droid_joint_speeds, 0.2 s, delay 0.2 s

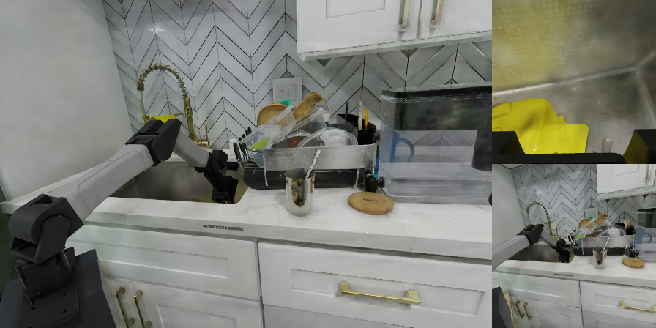R joints 31 167 126 -13 2 1, 526 304 73, 52 26 -81, 48 -88 2, 39. Camera 99 -477 543, 54 78 -32, 80 -59 -8

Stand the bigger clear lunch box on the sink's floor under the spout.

[0.19, -0.85, -0.85, 0.06, 0.60, 0.46, 0.51]
